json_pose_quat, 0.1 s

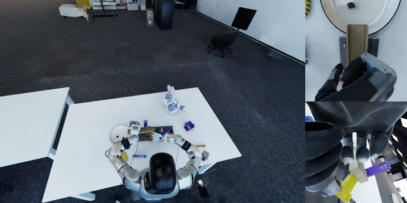R 339 -6 93, 70 4 -71, 12 -99 5, 25, tips 6 -78 134, 6 -115 133, 13 -77 86, 27 -80 86, 39 -82 70. L 374 146 116, -1 -3 -100, 100 6 -1, 54, tips 4 60 138, 0 128 135, 10 78 86, 25 81 82, 38 84 71. Camera -129 50 1011, 66 -4 -75, -4 -100 2
{"right": {"position": [0.339, -0.006, 0.093], "rotation": [0.002, 0.924, 0.063, 0.378], "gripper": 0.025, "thumb": [0.006, -0.078, 0.134], "index": [0.006, -0.115, 0.133], "middle": [0.013, -0.077, 0.086], "ring": [0.027, -0.080, 0.086], "little": [0.039, -0.082, 0.070]}, "left": {"position": [0.374, 0.146, 0.116], "rotation": [0.006, 0.684, 0.730, -0.016], "gripper": 0.054, "thumb": [0.004, 0.060, 0.138], "index": [0.000, 0.128, 0.135], "middle": [0.010, 0.078, 0.086], "ring": [0.025, 0.081, 0.082], "little": [0.038, 0.084, 0.071]}}

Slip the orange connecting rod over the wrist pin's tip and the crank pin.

{"right": {"position": [0.345, -0.030, 0.111], "rotation": [-0.011, 0.931, -0.023, 0.363], "gripper": 0.030, "ring": [0.028, -0.080, 0.086]}, "left": {"position": [0.373, 0.144, 0.143], "rotation": [0.008, 0.687, 0.726, -0.018], "gripper": 0.058, "thumb": [0.005, 0.060, 0.137], "index": [0.000, 0.127, 0.135], "middle": [0.010, 0.078, 0.085]}}
